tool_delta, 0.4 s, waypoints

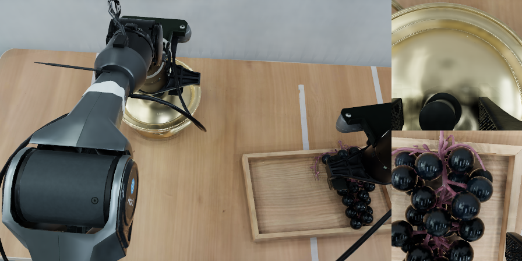R 285 641 242, -1 100 7, 99 0 12, 99. L -72 615 412, 2 95 31, 100 0 -9, 56. Camera 707, 0 89 46, 100 0 0

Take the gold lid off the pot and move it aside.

R502498522500500500500 L501500500500500500500
